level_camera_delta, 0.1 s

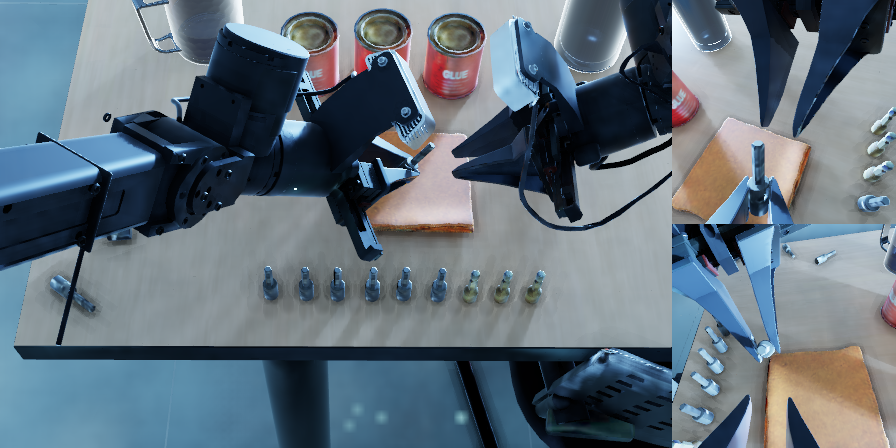R 109 610 432, -87 49 -1, 7 15 99, 20. L 51 614 426, 76 56 33, 33 11 -94, 12. Camera 698, 0 86 52, 100 0 0

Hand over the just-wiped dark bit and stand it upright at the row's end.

R494478498502498510499 L499502500500500501488
